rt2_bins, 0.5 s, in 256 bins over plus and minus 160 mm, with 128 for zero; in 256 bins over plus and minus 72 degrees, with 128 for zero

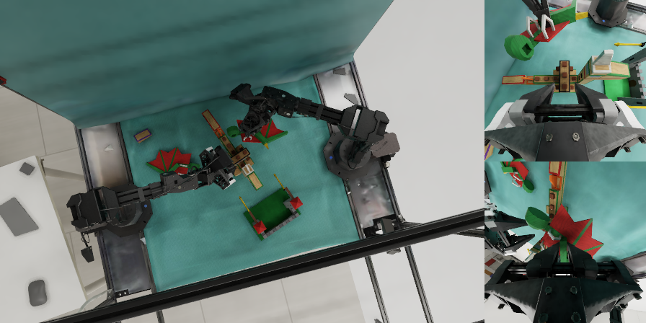R 152 -95 222, -30 23 -92, 47 -81 -35, 15. L 71 16 180, 25 -64 -73, -93 -36 0, 45. Camera -94 22 1495, 12 -4 -99, -24 -97 1

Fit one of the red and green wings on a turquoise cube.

0 163 113 98 112 104 160 255 128 128 128 128 128 128 78
